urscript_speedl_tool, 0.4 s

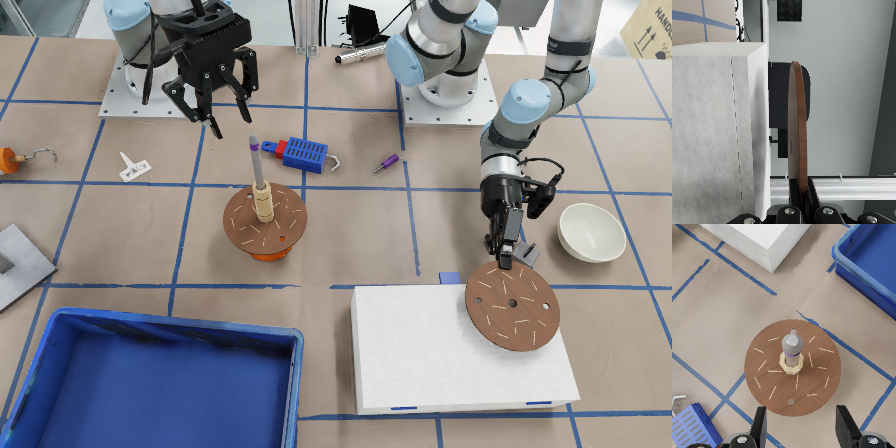R -130 511 468, 23 94 -26, -78 2 -63, 50. L 339 688 327, -15 0 -99, 0 -100 0, 6. Camera 813, 5 86 50, 100 -6 0

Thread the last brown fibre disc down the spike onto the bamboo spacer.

speedl(in_tool([-0.022, 0.001, -0.024, 0.04, 0.39, -0.05]), a=5) # right
rq_move(111) # right
speedl(in_tool([0.000, 0.000, 0.000, 0.00, 0.00, 0.00]), a=5) # left
rq_move(255) # left
